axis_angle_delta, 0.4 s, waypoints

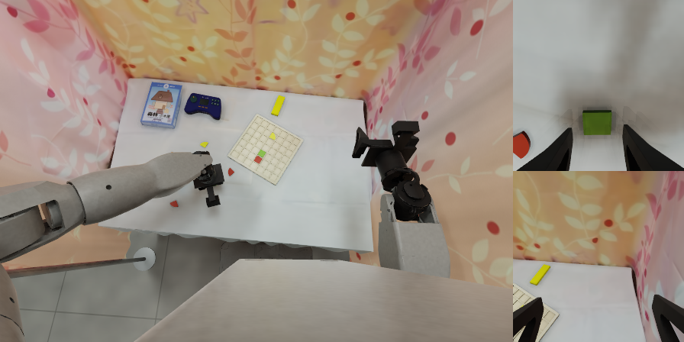R 442 -248 351, 92 -1 -38, -1 -100 0, 89. L 386 224 27, 0 1 -100, -26 96 1, 40. Base. Head 0 74. Camera 159 59 942, 28 0 -96, 1 -100 0

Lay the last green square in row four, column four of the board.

right position: 0.0 0.0 0.0; gripper: 8.9
left position: 0.9 0.2 -1.6; rotation: 0.33 -0.69 -0.64 0.2; gripper: 4.1
head: 0.0 -0.1
